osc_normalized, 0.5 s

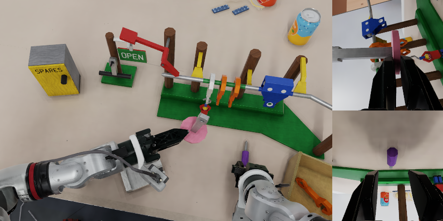R 292 -193 47, 62 1 -78, -2 100 0, 34. L 302 -43 128, 57 -82 -5, 13 15 -98, 7. Camera 75 -59 662, 45 10 -89, 22 -97 0

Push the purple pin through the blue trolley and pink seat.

[0.101, 0.001, -0.127, 0.000, 0.000, 0.000, 0.14, 0.000, 0.000, 0.000, 0.000, 0.000, 0.000, 1.00]
